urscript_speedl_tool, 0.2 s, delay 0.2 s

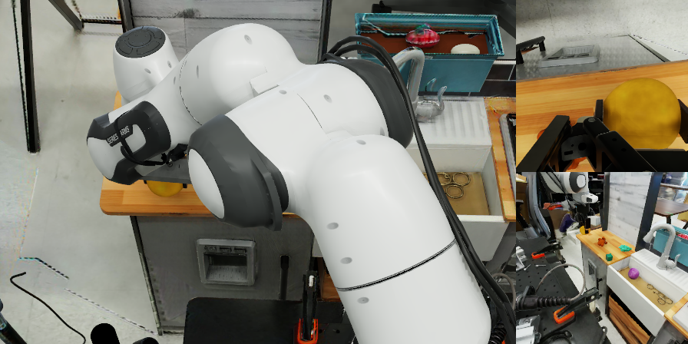R -154 1155 784, 1 100 1, -99 1 14, 64. Camera 1232, 0 82 57, 100 0 0

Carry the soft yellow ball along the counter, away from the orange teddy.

speedl(in_tool([0.002, -0.002, 0.002, 0.00, 0.00, 0.00]), a=5)
rq_move(187)
